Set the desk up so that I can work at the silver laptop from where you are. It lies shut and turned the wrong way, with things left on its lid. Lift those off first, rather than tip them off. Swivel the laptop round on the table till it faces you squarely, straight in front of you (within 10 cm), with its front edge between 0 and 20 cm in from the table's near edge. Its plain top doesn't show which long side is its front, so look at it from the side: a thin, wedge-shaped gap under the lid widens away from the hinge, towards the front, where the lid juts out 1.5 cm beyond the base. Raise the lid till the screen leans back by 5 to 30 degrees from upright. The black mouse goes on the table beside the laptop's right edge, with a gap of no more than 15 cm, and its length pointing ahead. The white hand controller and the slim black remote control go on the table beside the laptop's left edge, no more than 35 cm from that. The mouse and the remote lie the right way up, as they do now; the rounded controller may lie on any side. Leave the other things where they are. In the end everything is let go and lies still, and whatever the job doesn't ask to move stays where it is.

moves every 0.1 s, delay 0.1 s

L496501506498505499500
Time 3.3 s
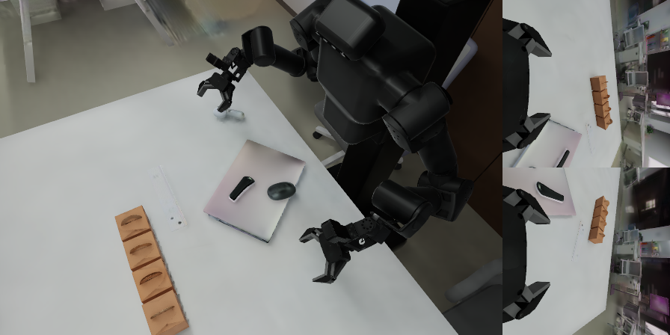C554 R462723481441559444431500572107e567714532 L539728337424562482476500597107e644711388

L493503513497510498500
L487507526494520495495
L482510535491527494495
L480512540491531493492
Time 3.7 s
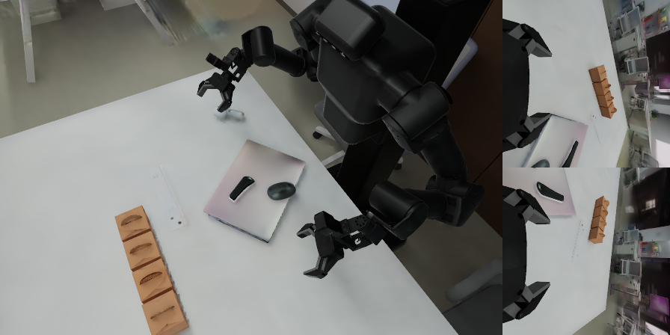C554 R462723481441559444431500572107e567714532 L533729346424564495502509600103e647706378

L481513541491531492495
L479511539490531493493
L479510539490531493495
L479511538490531493493
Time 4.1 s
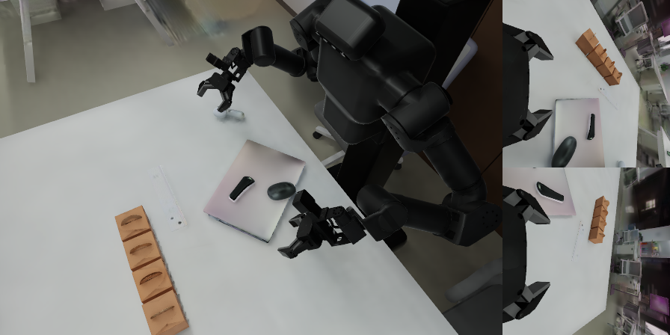C554 R462723481441559444431500572107e567714532 L526734362434573518545520587096e642696357

L479510538490531494495
L479509537490531494493
L478508537490531494495
L477508537489531494494
